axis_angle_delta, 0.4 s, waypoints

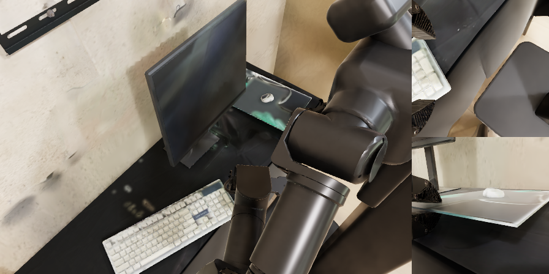R 234 -283 33, 83 49 -28, -26 -11 -96, 11. L 182 162 95, 16 -19 -97, -55 80 -24, 85. Camera -27 570 1062, 38 -44 -82, -77 -63 -2

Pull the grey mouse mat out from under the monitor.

right position: 0.0 0.3 0.1; rotation: -0.60 0.80 0.04 10.3; gripper: 2.4
left position: -2.3 1.5 -3.3; rotation: 0.79 0.10 -0.60 11.2; gripper: 8.6
